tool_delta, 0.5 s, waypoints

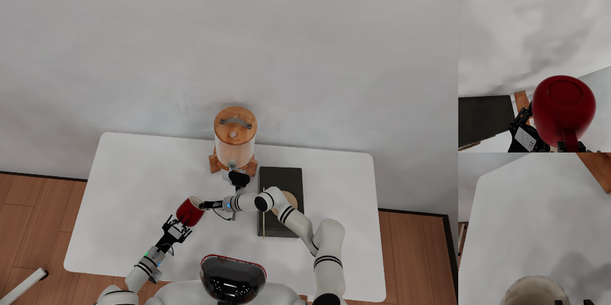R -90 1273 397, -64 75 16, 76 64 9, 28. L -165 1216 326, 53 23 82, -78 -25 57, 15. Camera 1361, 0 90 44, 100 0 0

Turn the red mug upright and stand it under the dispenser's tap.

R500498504500500500472 L500500500500500499485
